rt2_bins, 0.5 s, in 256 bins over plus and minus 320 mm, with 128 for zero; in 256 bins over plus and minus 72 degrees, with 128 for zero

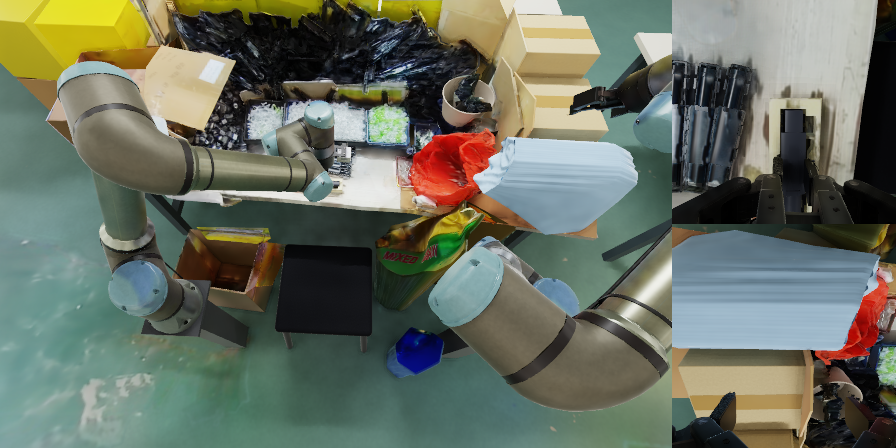R 378 -529 424, 48 3 -88, -1 100 3, 88. L 429 76 32, 0 0 -100, -100 -1 0, 20. Camera -189 0 972, 44 3 -90, 5 -100 -1

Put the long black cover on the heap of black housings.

0 128 128 128 128 128 128 0 134 130 144 129 129 128 255
